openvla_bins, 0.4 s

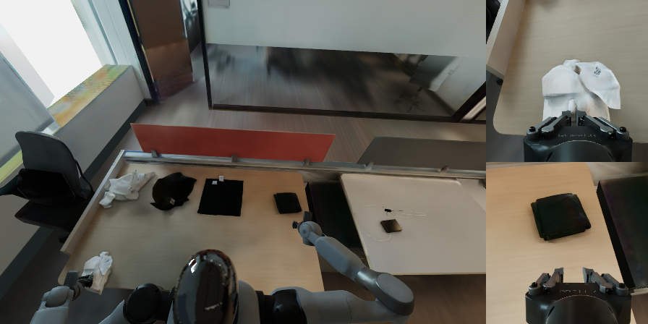R 330 376 1224, 7 18 98, 98 15 -10, 32. L -821 615 1092, -25 18 95, 96 17 22, 9. Camera 1328, 3 -66 -75

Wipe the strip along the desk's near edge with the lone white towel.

128 128 128 128 128 128 81 228 133 127 125 165 130 0
